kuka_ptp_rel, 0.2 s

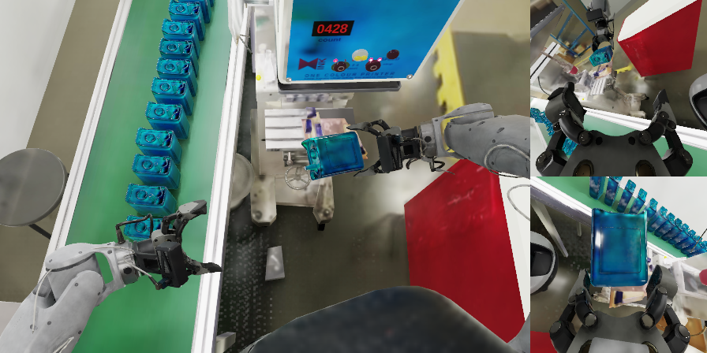R joints 44 -57 -95 -81 -30 -17 -66, 482 -245 190, 27 86 -43, 91 -8 40, 102. L joints 44 -25 -39 -109 77 -39 32, 365 88 247, 7 -98 -20, -82 5 -57, 120. Camera 200 38 920, 35 -10 -93, -28 -96 0

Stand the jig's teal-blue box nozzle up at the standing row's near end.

R: PTP_REL {A1 -1.48, A2 7.33, A3 4.51, A4 -6.98, A5 -5.61, A6 11.82, A7 -1.01}
R: GRIP(80.1)
L: PTP_REL {A1 -1.86, A2 -10.47, A3 2.56, A4 3.42, A5 0.83, A6 -0.19, A7 -4.27}
L: GRIP(120.5)
